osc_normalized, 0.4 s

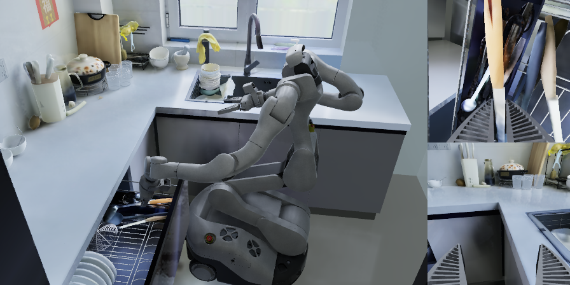R 217 -252 53, 94 2 -35, 1 -100 -2, 119. L 458 307 -203, 36 -21 -91, -39 85 -35, 17. Base. Camera -247 1573 1109, 22 -79 -56, -96 -27 0

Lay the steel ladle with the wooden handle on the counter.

[0.036, 0.024, 0.013, -0.051, 0.010, 0.102, 0.02, 0.023, 0.009, 0.152, -0.019, -0.016, 0.013, 1.00, 0.000, 0.000, 0.000]
